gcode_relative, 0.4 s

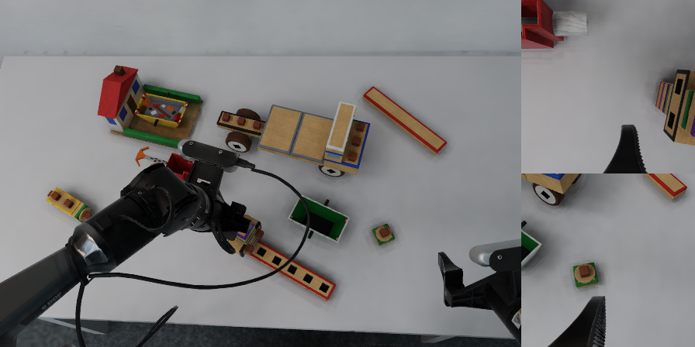R 173 -272 184, 74 12 -66, 17 -99 1, 89. L 247 106 154, 25 -12 -96, -35 -94 3, 57. Camera 1 -6 849, 41 6 -91, 1 -100 -6

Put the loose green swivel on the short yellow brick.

T1 G91 G1 X12.5 Y9.5 Z-0.7 A-0.3 B6.1 C1.7 S89.5
T2 G91 G1 X25.1 Y35.8 Z-8.4 A-0.1 B0.1 C11.7 S58.0
